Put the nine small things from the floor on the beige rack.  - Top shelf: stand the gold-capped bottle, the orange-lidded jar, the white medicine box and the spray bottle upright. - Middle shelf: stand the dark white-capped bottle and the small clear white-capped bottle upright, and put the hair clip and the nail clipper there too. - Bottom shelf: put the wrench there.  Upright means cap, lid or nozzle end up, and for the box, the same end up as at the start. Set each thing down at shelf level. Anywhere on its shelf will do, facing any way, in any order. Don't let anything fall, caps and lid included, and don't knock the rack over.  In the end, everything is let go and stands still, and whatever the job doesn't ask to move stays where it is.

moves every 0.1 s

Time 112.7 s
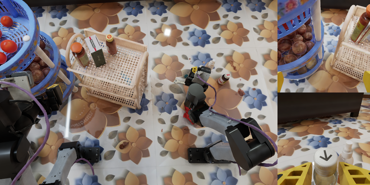C571 R567707351532511594595497468029 L422647304490556582599499513093

R459455457491490477500
R456456454493490476500
R454461451495491476500
R454464450496491477500
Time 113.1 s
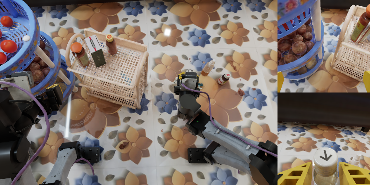C571 R548692337515509598597479487029 L422647304490556582599499513093

R452470449497492479500
R452473449498492481500
R451478449499492484500
R450484451499492486500
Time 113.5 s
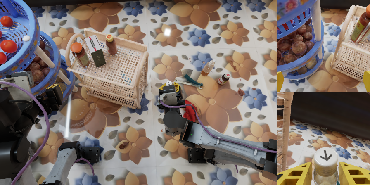C571 R526684321497508600594465505029 L422647304489556582599499513093

R447493453499492487500
R444498454499492490500
R442499458499492495500
R440498462499493498500
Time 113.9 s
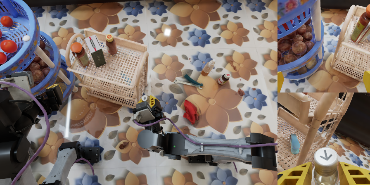C571 R502684306482511598588457521029 L422647304489556582599499513093

R437497468500494502500
R434496472500495505500
R431496478500497508500
R427494482500497512500
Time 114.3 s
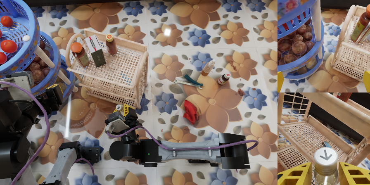C571 R478686299474512596586457529029 L422647304489556582599499513093

R424492488500498517500
R422491491500498520500
R422491497499499520500
R423491502499499520500
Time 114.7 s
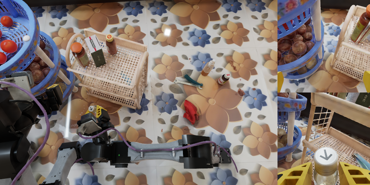C571 R451687298471508595591472530029 L422647304489556582599499513093

R437491513499501517500
R450494522499502515500
R473495532499505510500
R488496537499506507500
